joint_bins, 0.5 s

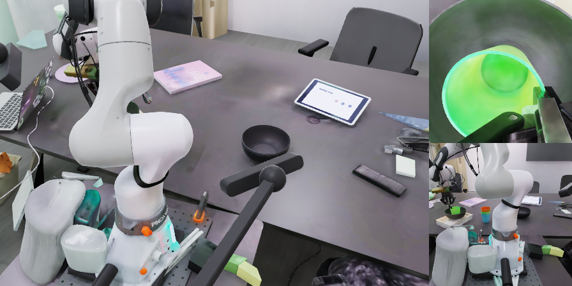R joints 28 35 15 -99 -15 124 57, 479 407 129, -6 -13 -99, 11 98 -14, 3. Camera -571 -378 899, 75 26 -61, 33 -95 0

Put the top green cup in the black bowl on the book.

128 127 128 127 128 129 127 95
